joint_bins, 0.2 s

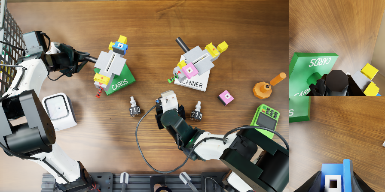R joints 50 96 21 37 23 18, 278 -25 36, 77 30 -56, 36 -93 -1, 34. L joints 16 110 72 -28 42 -54, 440 258 97, 49 -57 -67, 66 -26 71, 20. Camera 30 32 906, 30 1 -95, 0 -100 -1

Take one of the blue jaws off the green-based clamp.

128 132 127 134 128 128 58 128 128 128 128 128 128 33
